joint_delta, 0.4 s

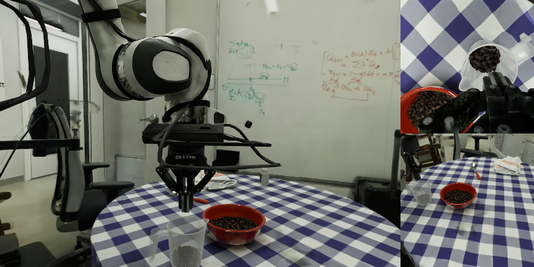R joints -6 -6 0 -163 0 157 -38, 366 -38 129, 0 0 -100, -55 83 0, 5. Camera 19 -364 323, 76 64 -9, 64 -76 2

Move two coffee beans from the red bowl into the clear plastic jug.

R499582499507498575499495
